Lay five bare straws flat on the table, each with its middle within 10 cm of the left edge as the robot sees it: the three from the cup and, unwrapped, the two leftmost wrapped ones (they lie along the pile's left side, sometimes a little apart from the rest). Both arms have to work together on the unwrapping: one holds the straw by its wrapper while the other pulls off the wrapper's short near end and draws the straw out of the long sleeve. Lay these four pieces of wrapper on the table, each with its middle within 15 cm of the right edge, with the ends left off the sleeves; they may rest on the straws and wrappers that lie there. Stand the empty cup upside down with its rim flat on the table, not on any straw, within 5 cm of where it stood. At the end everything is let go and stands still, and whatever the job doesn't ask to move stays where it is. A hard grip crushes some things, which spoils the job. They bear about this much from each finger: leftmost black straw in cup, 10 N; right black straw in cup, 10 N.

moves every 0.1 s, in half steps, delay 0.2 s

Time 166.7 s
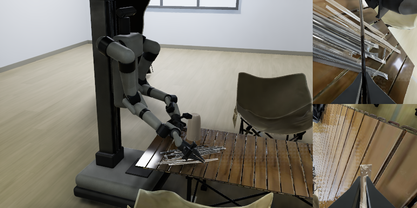C520 R559715616580552471442578479007e467655685 L530708671504552415426444463005e471656772

R508434422480512493494 L455548550513504510497
R511428417477514492494 L458546542511504511497
R510426415477514490494 L454546543511506511497
R512424414479514489494 L456546547512506510497
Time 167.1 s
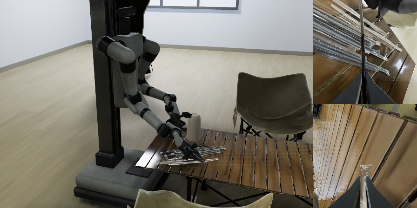C520 R560717618580554473440578480007e468654686 L529708674505552415426444462005e470656774

R512424414479514489494 L457546544513504510497
R512424414479514489494 L458548540513504510497
R512424416479514489494 L458548536513506510497
R515426421479512491494 L464544533512504508497
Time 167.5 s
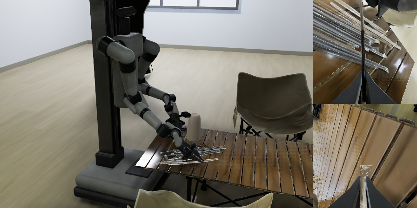C520 R559716616579554472440578480007e468654685 L528709675504552415426444462005e469655776

R517458472490502495494 L482524515506502504497
R508496505
R499508509 L504500499
R503502507
